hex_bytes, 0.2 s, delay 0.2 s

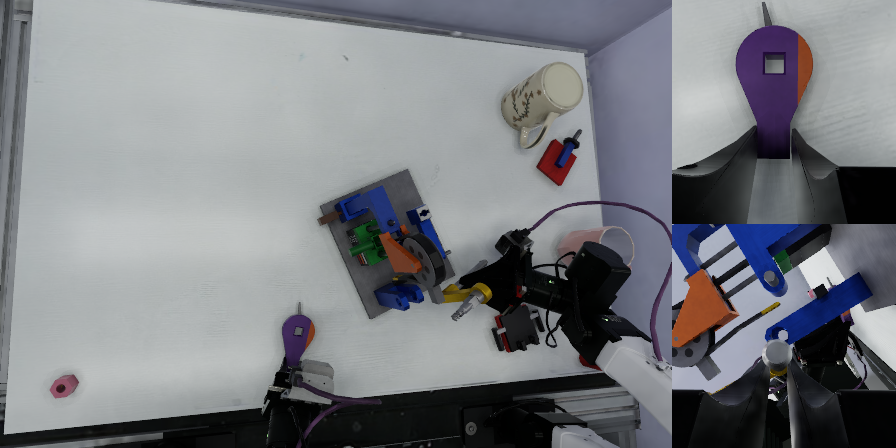R 362 586 -18, -90 30 32, 9 84 -54, 12. L 87 676 -153, 18 60 78, 98 -1 -21, 24. Camera 700, 23 97 12, 97 -23 0

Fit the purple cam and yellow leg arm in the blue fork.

800800800800800800FFF8E28677797CC85378BFFF
